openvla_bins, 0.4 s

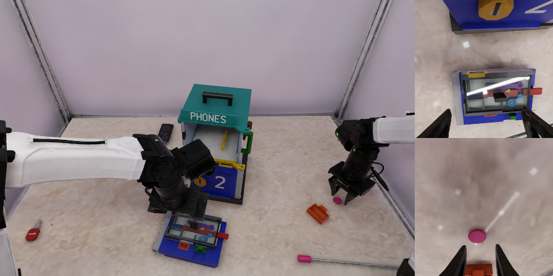R 391 172 778, -2 78 63, 56 53 -64, 35. L -61 184 665, 11 59 80, 97 10 -21, 87. Camera 664, 0 -76 -65

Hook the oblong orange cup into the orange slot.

101 133 108 111 115 149 96 128 128 128 128 128 128 237
